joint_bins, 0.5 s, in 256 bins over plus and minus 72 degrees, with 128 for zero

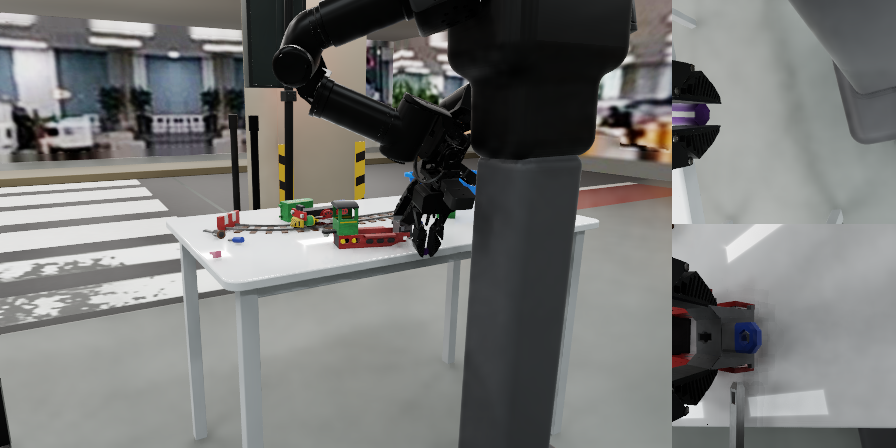R joints 101 -161 -60 -110 93 -28 28, 285 87 62, 15 48 -86, -97 25 -3, 48. L joints 115 134 37 -136 -83 19 -70, 133 132 24, 25 -7 -97, 25 97 0, 18. Camera -729 828 344, 86 -46 -23, -47 -88 0

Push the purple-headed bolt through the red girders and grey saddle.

131 127 127 127 131 126 134 7 128 128 128 128 128 128 128 0
